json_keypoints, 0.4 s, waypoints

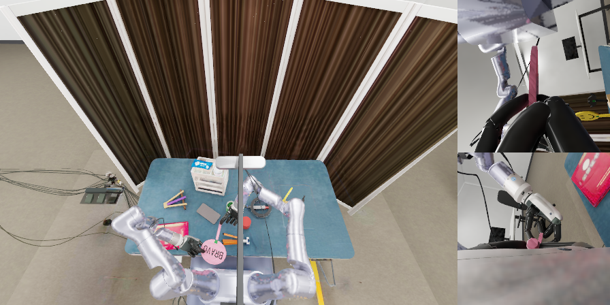R 271 71 246, -47 86 -21, 29 -7 -95, 12, tips -11 99 107, -31 107 138, -31 74 86, -43 74 67, -58 71 57. L 145 145 187, -23 -93 28, 27 -33 -90, 6, tips 16 99 108, 42 103 136, 34 77 77, 47 83 63, 62 81 51. Camera -63 18 1289, 62 2 -79, 3 -100 0
{"right": {"points": [327.6, -31.8, 270.7, 266.5, 72.3, 260.8, 275.8, 69.9, 230.4], "thumb": [-11.4, 99.1, 106.8], "index": [-30.6, 107.2, 137.8], "middle": [-31.1, 74.1, 86.0], "ring": [-42.6, 74.4, 67.1], "little": [-58.5, 71.3, 57.2]}, "left": {"points": [171.8, 257.1, 154.0, 148.2, 140.7, 175.4, 141.2, 149.4, 199.0], "thumb": [15.9, 99.2, 107.8], "index": [42.4, 103.4, 136.0], "middle": [33.7, 76.9, 77.0], "ring": [46.7, 83.4, 62.7], "little": [61.5, 80.9, 51.3]}}

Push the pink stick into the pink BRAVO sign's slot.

{"right": {"points": [317.3, -27.8, 268.3, 256.2, 75.0, 254.1, 261.7, 73.7, 234.9], "thumb": [-11.5, 99.0, 107.2], "index": [-30.5, 107.0, 137.7]}, "left": {"points": [172.0, 256.2, 154.0, 148.2, 140.8, 178.7, 142.8, 147.5, 196.8], "thumb": [16.0, 99.1, 108.1], "index": [42.2, 102.8, 135.7]}}
